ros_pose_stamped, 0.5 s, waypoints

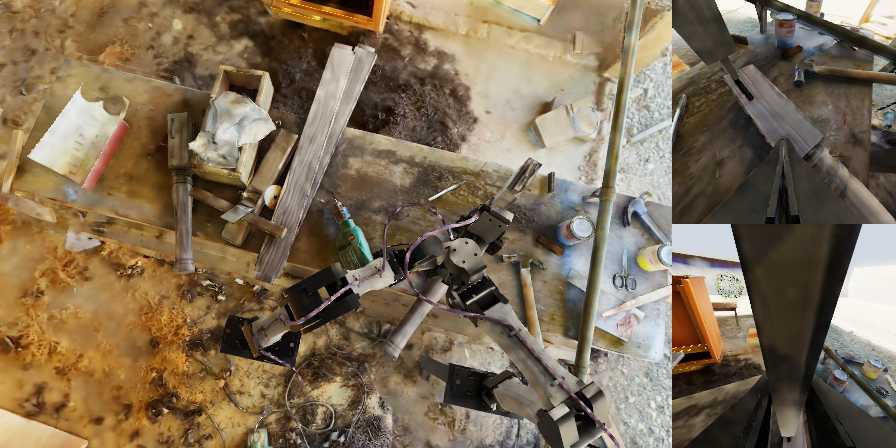R 392 -166 326, 90 -43 -8, -42 -90 10, 27. L 321 -151 78, 33 -77 -55, -91 -41 2, 0. Camera 97 123 1138, 22 5 -97, 21 -98 0
right_pose: {position: {x: 0.3918, y: -0.1663, z: 0.3259}, orientation: {x: 0.724, y: -0.125, z: 0.653, w: 0.181}}
right_gripper: {position: 0.0269}
left_pose: {position: {x: 0.3213, y: -0.1512, z: 0.0780}, orientation: {x: 0.741, y: -0.473, z: 0.394, w: 0.267}}
left_gripper: {position: 0.0000}

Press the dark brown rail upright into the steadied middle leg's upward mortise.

right_pose: {position: {x: 0.3917, y: -0.1705, z: 0.3156}, orientation: {x: 0.727, y: -0.125, z: 0.644, w: 0.200}}
right_gripper: {position: 0.0000}
left_pose: {position: {x: 0.3224, y: -0.1569, z: 0.0499}, orientation: {x: 0.760, y: -0.459, z: 0.388, w: 0.245}}
